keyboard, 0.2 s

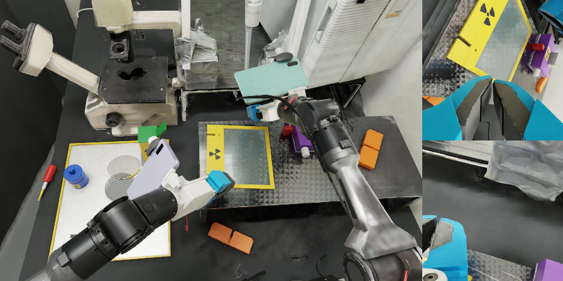R 155 658 493, -19 76 62, 96 0 29, 0. L 74 641 264, 52 69 50, 56 -72 41, 0. Camera 856, 5 86 51, 100 -6 0

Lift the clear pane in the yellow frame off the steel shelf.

L> d5 f4 s2 k1
